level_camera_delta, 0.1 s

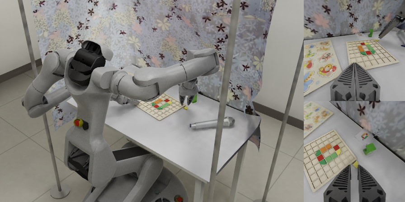R 193 1185 1712, -4 93 35, 99 0 10, 27. L -86 1215 1760, 67 61 42, 53 0 -85, 0. Camera 1234, 0 56 83, 100 0 0

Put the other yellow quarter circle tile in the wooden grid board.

R506501501501501500499
